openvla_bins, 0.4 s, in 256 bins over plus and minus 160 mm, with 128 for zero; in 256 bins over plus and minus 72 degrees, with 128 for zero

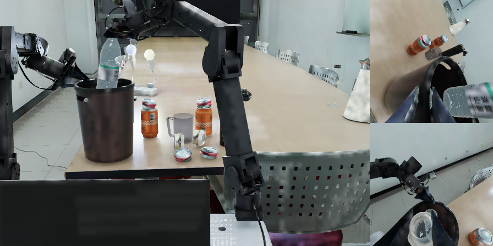R -227 -272 1199, -84 21 50, 48 -14 87, 27. L -338 -139 1308, 81 33 49, 59 -55 -59, 19. Camera 488, -1 -96 -29

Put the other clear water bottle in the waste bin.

99 206 153 117 126 105 47 128 128 128 128 128 128 42
